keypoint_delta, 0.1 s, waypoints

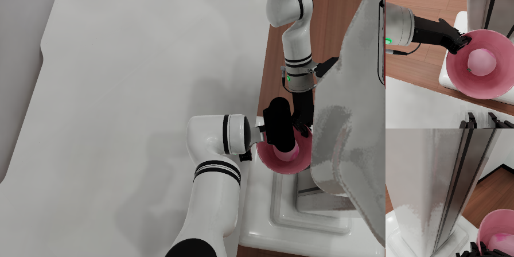R 294 822 204, 27 73 -63, -79 -21 -58, 5. L 128 770 167, 25 95 17, 11 15 -98, 25. Camera 792, 0 97 25, 100 0 0

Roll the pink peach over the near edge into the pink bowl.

R500500499497499498504501504 L501500501500500504500502495
